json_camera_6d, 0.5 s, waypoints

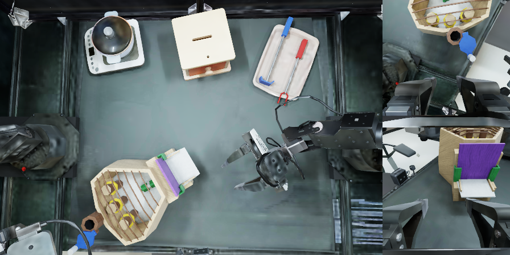R 102 121 557, -77 50 40, -50 -86 9, 54. L -298 215 418, 3 10 99, 38 92 -11, 32. Camera 702, -3 -9 -100
{"right": {"position": [0.102, 0.121, 0.557], "rotation": [-0.393, 0.131, -0.910, -0.504, -0.859, 0.094], "gripper": 0.054}, "left": {"position": [-0.298, 0.215, 0.418], "rotation": [0.924, -0.383, 0.008, 0.381, 0.918, -0.109], "gripper": 0.032}}

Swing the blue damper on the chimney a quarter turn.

{"done": true}
